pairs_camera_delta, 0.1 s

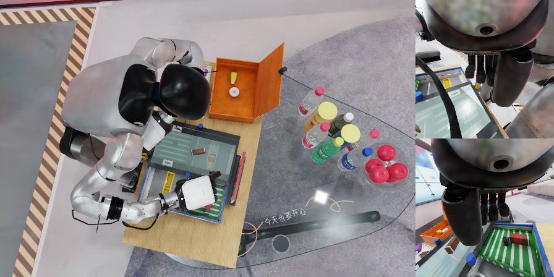R -9 125 1173, 11 -25 96, 94 -28 -18, 30, tips 6 91 209, -10 169 199, -14 78 131, -32 79 122, -52 87 115. L -211 -16 1208, -32 -22 92, 82 -55 15, 28, tips -58 -96 195, -71 -170 185, -50 -79 119, -66 -79 108, -83 -83 96. Camera 1457, 0 -27 -96

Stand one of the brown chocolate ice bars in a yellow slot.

R: position x=+0 y=-32 z=+0 rotation rx=-2.0 ry=-1.6 rz=-11.0 grip=-1 thumb thumb_x=+0 thumb_y=+0 thumb_z=+0 index index_x=+0 index_y=-1 index_z=+0 little little_x=+0 little_y=+0 little_z=+0 | L: grip=+8 thumb thumb_x=+0 thumb_y=+0 thumb_z=+0 index index_x=+0 index_y=+1 index_z=+0
